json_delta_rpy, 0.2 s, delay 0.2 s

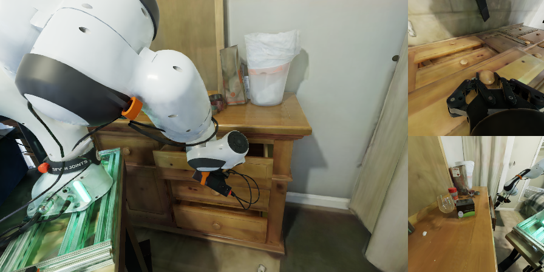R 416 78 -187, -9 66 -74, -72 47 51, 46. Camera 222 -584 342, 25 86 -45, 95 -32 -8

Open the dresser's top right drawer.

{"arm": {"position": {"x": -9.8, "y": -15.3, "z": 0.0}, "rotation": {"roll": 0.1, "pitch": 0.0, "yaw": 0.2}, "grip": 0.07}}
